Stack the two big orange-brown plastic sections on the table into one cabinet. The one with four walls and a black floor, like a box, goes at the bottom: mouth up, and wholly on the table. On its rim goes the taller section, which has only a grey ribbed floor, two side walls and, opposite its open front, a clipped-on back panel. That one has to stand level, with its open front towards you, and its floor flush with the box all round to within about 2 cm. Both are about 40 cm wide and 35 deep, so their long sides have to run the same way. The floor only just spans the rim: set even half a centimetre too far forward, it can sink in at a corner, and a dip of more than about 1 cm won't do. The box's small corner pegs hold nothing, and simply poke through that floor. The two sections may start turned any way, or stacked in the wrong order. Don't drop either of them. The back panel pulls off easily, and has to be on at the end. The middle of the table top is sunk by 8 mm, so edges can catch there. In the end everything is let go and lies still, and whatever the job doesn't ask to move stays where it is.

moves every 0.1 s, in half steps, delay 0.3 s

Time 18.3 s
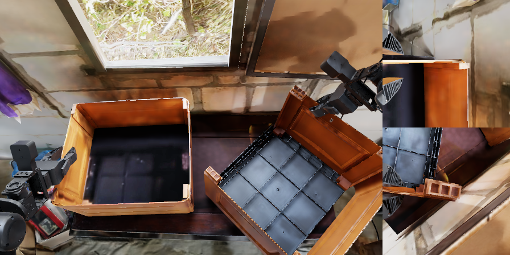C563 R581683363468592524558499581010e608601268 L385692337503562579600499497034e389670213

R478504505498488502491 L490480497498498500506
R472502504500486502490 L488474500500498502505
R474502501500486500490 L490470501
R472504504498486500490 L492470501
R480504503498490500490 L492476501e478476501
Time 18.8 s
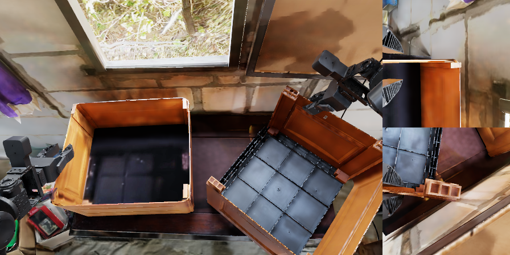C563 R577683364465591521550499587010e606602270 L385686337503562579600499497039e387668215

R480502501500490500490 L496476501e475472497
R476502499500488502490 L494482497
R469504498498484502490 L498478498
R472504500498486500490 L498472502e481476506
R470504500498486500490 L500470502e474468501
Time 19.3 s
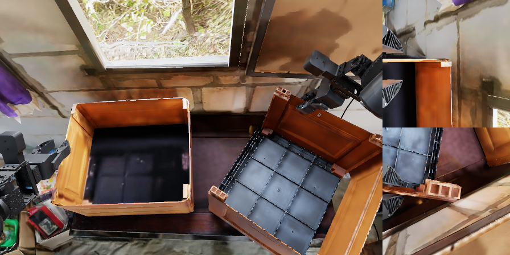C563 R571682365464592517541499591010e603602273 L386680337503561579600500497040e383664216

R480504499498490500490 L494484499
R479504497498490500490 L502490498498498500507
R475504495498486500490 L510486499498500500507e481472496
R469504494498484502490 L516482502500502500505e477464491
R471504494498486502490 L514490498
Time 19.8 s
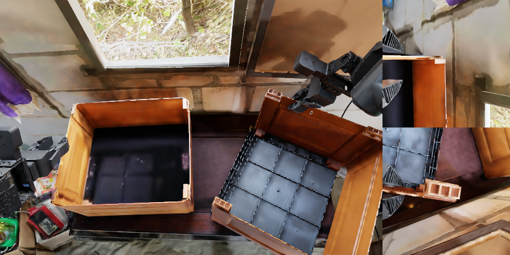C563 R566682365462592513530499595010e600603275 L388674337503561579600500497041e380660218

R471504494498486500490 L514490498500500502500
R477504495498490500490 L510490499e487480496
R477504493498490500490 L512494498500502500500e485476494
R475504493498486502490 L516498498
R468504490498484502490 L522498499498502502500
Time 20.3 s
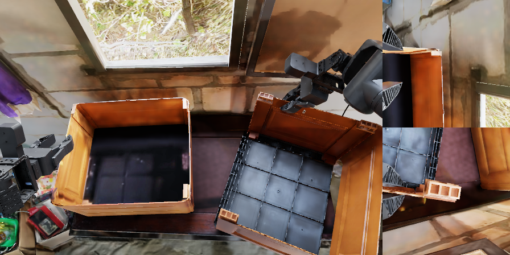C563 R559682365461592508517499598010e597603278 L394669337505561579600499494046e376655218

R470504490498486500490 L524496501
R468504490498484500490 L522494501500502500500
R477504491498488500490 L514496500
R481504492498490500490 L514498500500502502500
R474504489498488500490 L520496501e492486501
